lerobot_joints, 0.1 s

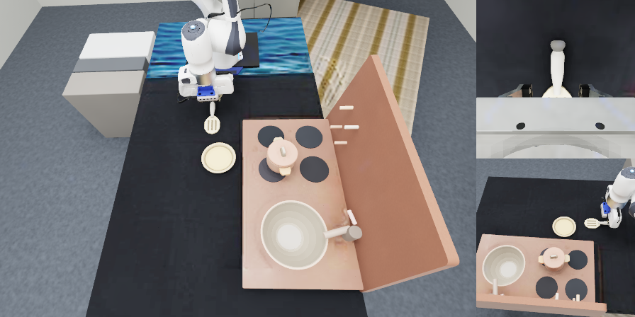R joints 0 2 -7 -171 9 174 28, 314 -45 79, 3 1 -100, -3 100 1, 59. Camera 940 91 770, -46 -3 -89, 1 100 -4
{"j1.pos": 0.4, "j2.pos": 1.8, "j3.pos": -6.6, "j4.pos": -170.7, "j5.pos": 9.2, "j6.pos": 174.1, "j7.pos": 28.0, "grip.pos": 74}

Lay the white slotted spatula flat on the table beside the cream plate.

{"j1.pos": -5.5, "j2.pos": 15.2, "j3.pos": 2.0, "j4.pos": -166.4, "j5.pos": 15.9, "j6.pos": 181.8, "j7.pos": 23.4, "grip.pos": 72}
